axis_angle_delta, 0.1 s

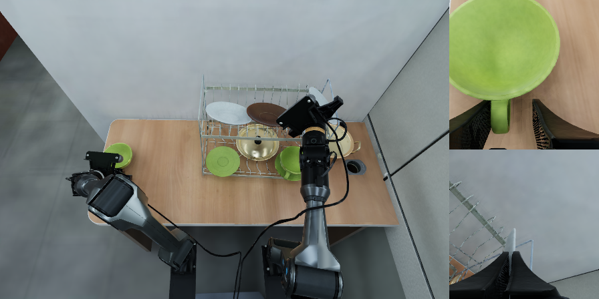R 360 -225 353, 95 -21 -25, 9 -57 82, 5. L 282 422 35, 55 -4 -84, -7 -100 0, 39. Camera -141 29 936, 51 -1 -86, 1 -100 1

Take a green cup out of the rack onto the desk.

right position: -0.2 1.5 1.5; rotation: -0.33 -0.21 0.92 3.0; gripper: 0.0
left rotation: -0.73 -0.08 -0.68 0.1; gripper: 4.0
